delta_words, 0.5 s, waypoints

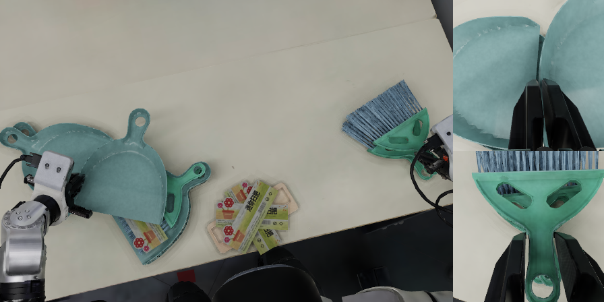R 372 864 242, -32 80 50, 84 0 54, 24. L -268 848 188, 23 74 64, 94 -1 -33, 3. Camera 937, 0 96 27, 100 0 0

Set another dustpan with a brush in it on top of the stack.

R left 68 up 10 near 10 tipaway 1 ccw 17 tipleft 2 close 16 L right 25 down 3 away 5 tipnear 1 cw 18 close 3
